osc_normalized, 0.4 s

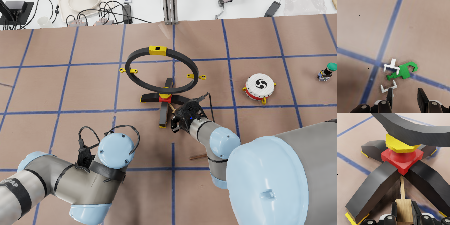R 523 -20 25, 59 44 -67, 59 -81 -1, 24. L 356 202 75, 18 34 -92, 91 30 29, 38. Camera 188 -38 806, 40 6 -92, 0 -100 -7

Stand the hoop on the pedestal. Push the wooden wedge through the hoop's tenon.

[-0.002, 0.001, -0.002, 0.000, 0.000, 0.000, 1.00, -0.035, 0.008, -0.015, 0.066, 0.028, -0.069, 0.13]
